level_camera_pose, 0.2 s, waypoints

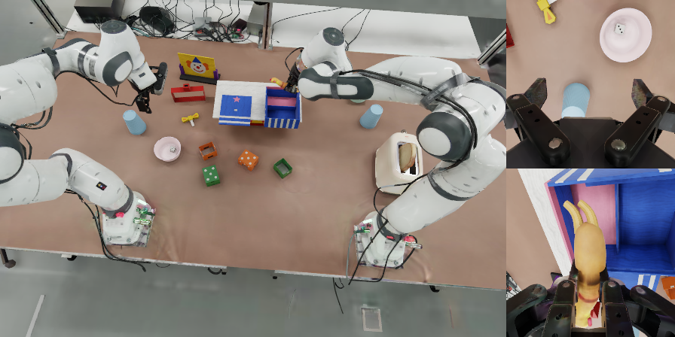R 156 929 778, -27 93 24, -19 20 -96, 16. L -383 925 682, -1 100 0, -6 0 -100, 85. Camera 1190, 2 92 40, 100 -2 0
R539732444473593524481520404016 L404731421499600500494500400085

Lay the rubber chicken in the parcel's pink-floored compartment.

R538738449474593524480520404000
